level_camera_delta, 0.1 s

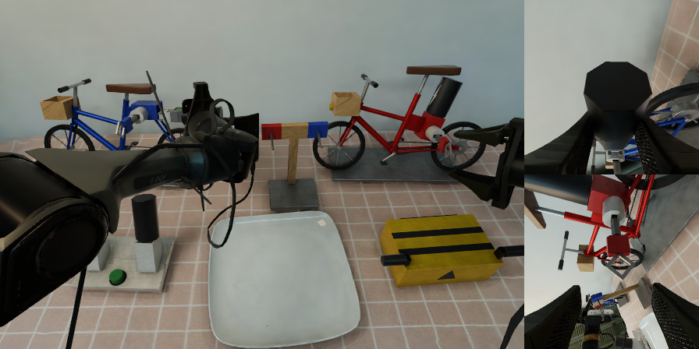R 329 391 421, -63 32 71, 8 94 -34, 65. L -136 375 521, -41 30 86, -4 94 -34, 36. Camera 541, -2 72 70, 100 2 0

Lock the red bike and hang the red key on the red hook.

R500503506500500500501 L499500502500500500464
